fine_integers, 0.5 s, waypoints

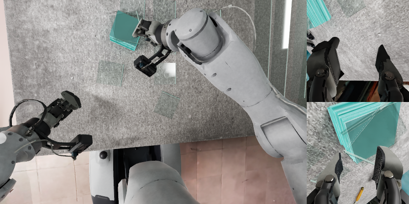R 510 43 121, 23 41 -88, 44 77 47, 45. L 289 271 165, 41 -41 -82, -57 58 -57, 47. Camera 347 132 711, -11 -21 -97, -1 -98 21
50975,4270,12096,7461,28431,7040,4538,28901,27106,16501,-10595,25834,-8134,4662

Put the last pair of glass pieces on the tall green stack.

47915,-1479,14705,7506,28420,6869,4716,28911,27095,16491,-10467,25967,-8114,4746
